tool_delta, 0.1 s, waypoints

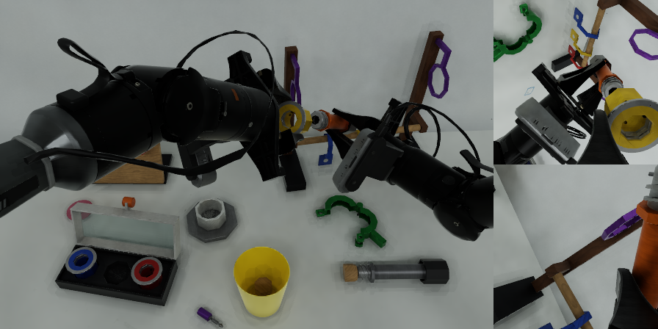R 122 414 492, -59 1 81, 47 -81 35, 22. L 35 331 402, 52 59 61, -25 -58 78, 45. Camera 579, -3 71 70, 100 4 0

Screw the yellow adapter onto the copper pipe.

R500501500500500500478 L494501499499498500455
